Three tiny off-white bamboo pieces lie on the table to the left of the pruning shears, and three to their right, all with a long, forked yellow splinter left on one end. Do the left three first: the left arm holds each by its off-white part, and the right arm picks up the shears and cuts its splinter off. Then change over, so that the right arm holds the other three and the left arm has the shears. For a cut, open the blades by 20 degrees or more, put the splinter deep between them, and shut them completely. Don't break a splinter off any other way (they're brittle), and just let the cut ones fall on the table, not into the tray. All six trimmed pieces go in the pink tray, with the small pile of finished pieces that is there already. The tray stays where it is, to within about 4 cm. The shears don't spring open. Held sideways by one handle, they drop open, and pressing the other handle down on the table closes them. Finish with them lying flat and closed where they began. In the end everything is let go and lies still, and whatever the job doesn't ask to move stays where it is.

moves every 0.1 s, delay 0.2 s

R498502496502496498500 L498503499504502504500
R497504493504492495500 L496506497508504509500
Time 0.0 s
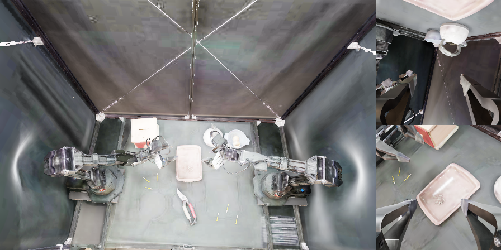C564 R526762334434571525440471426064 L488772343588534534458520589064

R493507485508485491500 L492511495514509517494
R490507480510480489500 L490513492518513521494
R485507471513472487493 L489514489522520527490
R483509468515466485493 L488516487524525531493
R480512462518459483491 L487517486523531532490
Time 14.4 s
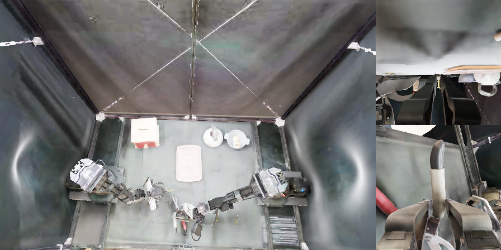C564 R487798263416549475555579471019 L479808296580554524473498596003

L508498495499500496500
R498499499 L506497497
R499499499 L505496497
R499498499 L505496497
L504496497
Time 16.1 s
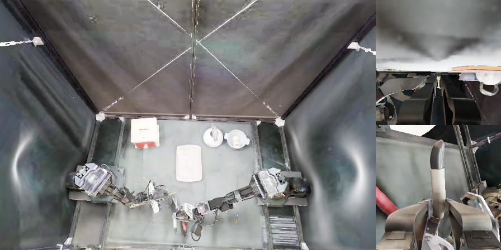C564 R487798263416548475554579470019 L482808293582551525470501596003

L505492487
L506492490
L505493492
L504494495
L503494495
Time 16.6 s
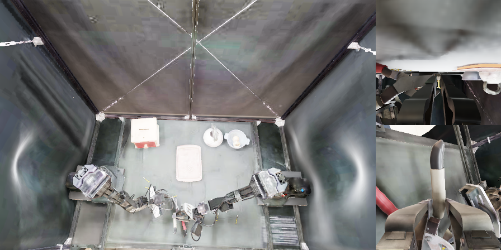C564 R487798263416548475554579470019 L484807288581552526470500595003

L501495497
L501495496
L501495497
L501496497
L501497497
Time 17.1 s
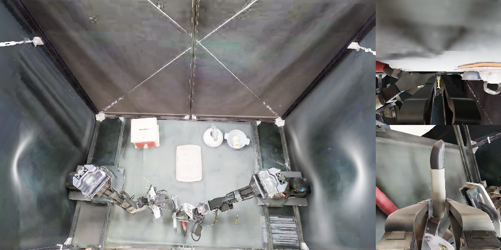C564 R487798263416548475554579470019 L484806288581552526470500595003

L500498499
hold
hold
hold
hold
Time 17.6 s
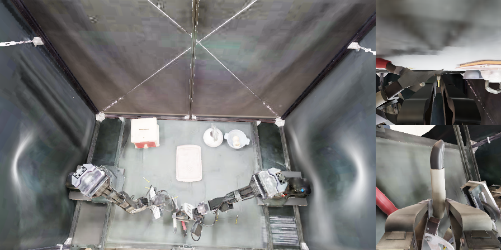C564 R487798263416548475554579470019 L484805287582552525470501596003

R501502501502498501490
R502503502504497501490
R503505502506497502490
R504508503508496502490
R505511503510495502490
R507514504511494501490
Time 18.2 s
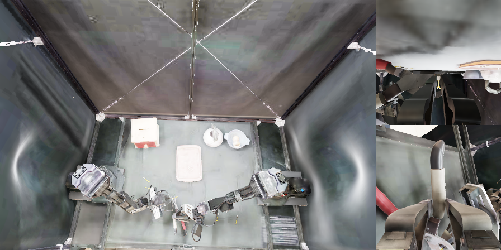C564 R486797262415547474552581475019 L484805287582552525470501596003

R509517504513494501490
R509517504514493501490
R510519503513493501490
R511520502513493501490
R512521502512494501490
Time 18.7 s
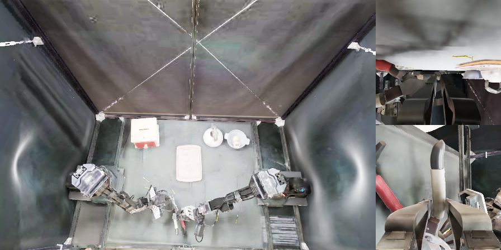C564 R487798262415546474548587495019 L484805287582552525470501596003

R512521502511495500490
R512521503510495500490
R513521502509495499490
R511519502507496499490
R511518502506497499490
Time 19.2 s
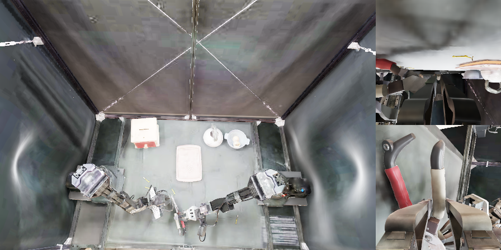C564 R489802262415545475544589512019 L484805287582552525470501596003

R510515502504498498490
R509513501503499497490
R508513502502499497490
R508512502502499497490
R508512502502500497490
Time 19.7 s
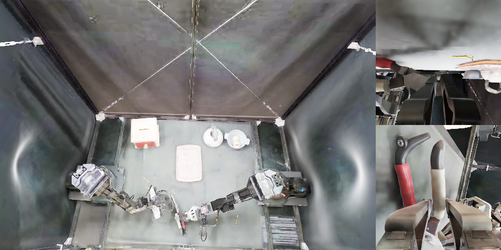C564 R490804262415545474542589518019 L484805287582552525470501596003

R506509501
R504506501
R503505500
R501503500
hold
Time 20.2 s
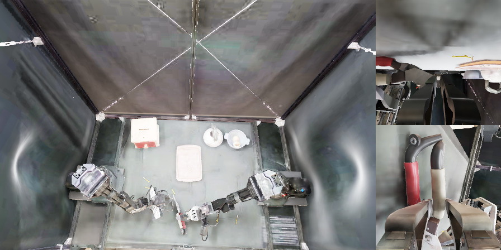C564 R491806263416547475544588519019 L484805287582552525470501596003

R501502500
R501502500
hold
R501502500
R501502500
R501502500
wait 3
L495497505501502502500
R501502500 L490495510502504504500
L491491519505510508500
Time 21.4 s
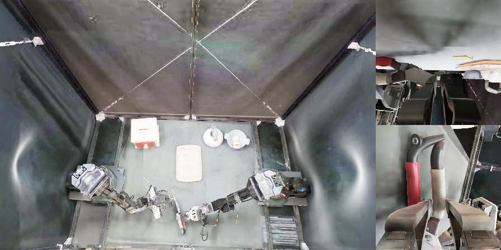C564 R492806263416547475544588519019 L484805287582552525471500596003

L494490526508514511500
R501498499 L509493533513521514500
R500493499 L521498533516527517500
R499489499497501499490 L530499535521534518500
R497485498495502499490 L535497533524540519500
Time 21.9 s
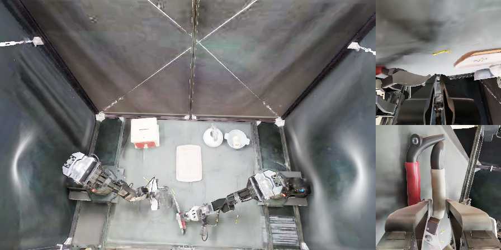C564 R492806263416548475544588520019 L483803296576563515495483598003

R494478497490505498490 L537496534527545519500
R491474496487507498490 L537498534529548520500
R487468496484509499490 L534500534530548521500
R483461496481511500490 L532502533531547521500
R480457497480512501490 L526508528525538519500
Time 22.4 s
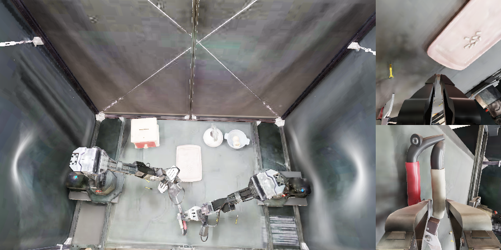C564 R493806262419553475553585508019 L496804311558581500563455563003

R480456498479512501490 L520515524518529518500
R480458501479512501490 L514516517512519514500
R480459503480512501490 L511516514508512510500
R481463506483510502490 L508508508504506505518
R482465508485510503490 L507501505501502501518
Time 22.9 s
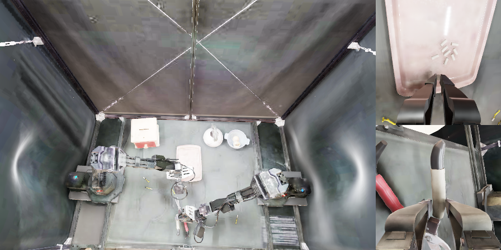C564 R490801261419553475559577475019 L504810322533594504594466508003

R484468509489508504490 L506497503500499500511
R485469506491506505490 L505496502
R485468505494504506490 L506496501
R486469504496502507490 L505496501
R487470504497501507490 L504497501
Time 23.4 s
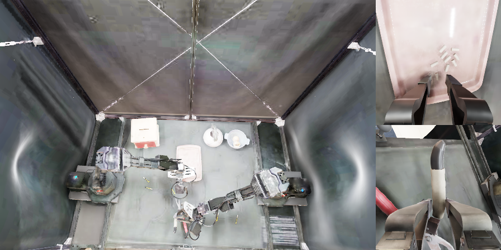C564 R488799262419553475559569457019 L504812323529595506595470502020

R487470504497502507490 L502498501
R487470504498502507490
R490477504498502505490
R494486501499501503490
R497494500
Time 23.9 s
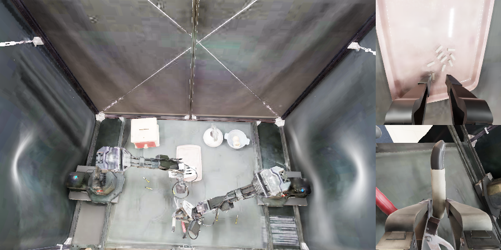C564 R486794263417550475556570455019 L505811323530595506595470504020

R499497500
hold
hold
hold
L496492499499499498500
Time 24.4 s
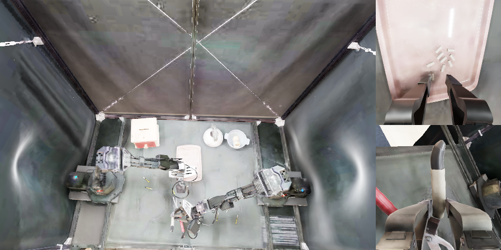C564 R485791263416548475554570454019 L506811323530595506595470504020

L492485499497498497500
L479475499493496496500
L468471499491494496500
L449481497485490499500
L435494494481487501500
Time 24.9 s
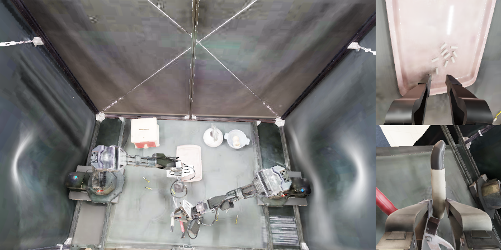C564 R485791263416548475554570454019 L502807323533595502594467509020

L425502494478482502500
L422505494477478501500
L423506493477474500500
L425507493478471499500
L434507492482472498500
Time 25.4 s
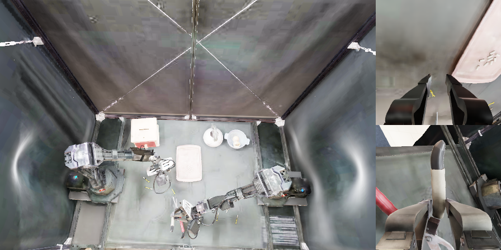C564 R485791263416548475554570454019 L473804322535592482588475541020

L443508492485474497500
L457507492489480497500
L466507493492484498500
L479506493495491500500
L488505493497497501500
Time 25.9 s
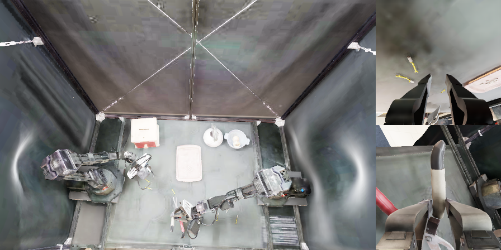C564 R485791263416548475554570454019 L450806321548585479564483575020

L493505493
L494505494
L494505494
L494505494
L496504496
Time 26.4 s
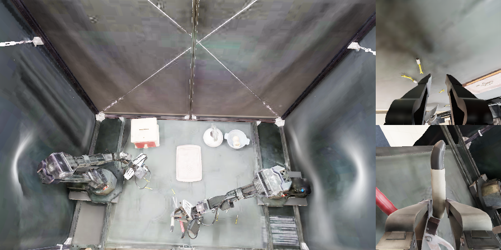C564 R485791263416548475554570454019 L447806321550584480559484579020

L497503497
L498502498
L498502498
hold
hold
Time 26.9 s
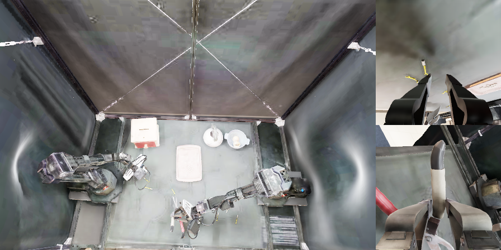C564 R485791263416548475554570454019 L446807319549584478560485579020

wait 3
L499502498498500502500
L496505494496500504500
L494509489494500507500
L493513487492501509500
L496512491495502507500
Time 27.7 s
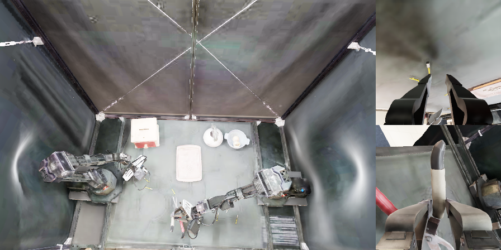C564 R485791263416548475554570454019 L444809318546585476560490580020

L500509496498501503500
L503505500
L503504501
L502503500
L502502500
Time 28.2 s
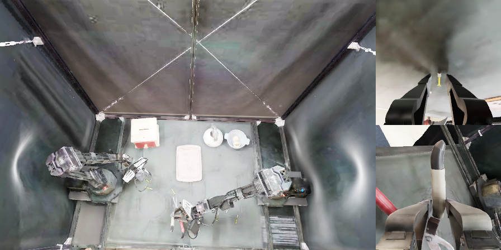C564 R485791263416548475554570454019 L442813315540587470560499580020

L501501500500501500495
L501501499500501500495
L501500499500501500492
L501500499501501500493
L501500500501501500494
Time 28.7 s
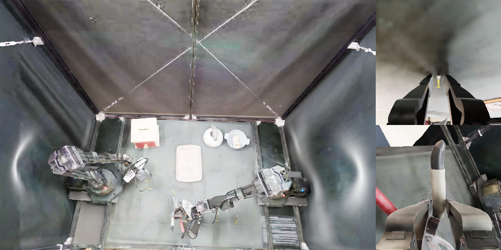C564 R485791263416548475554570454019 L443814315540587470560500580015

L500500500500501500495
L500500501500500500495
L501500501500500500495
hold
hold
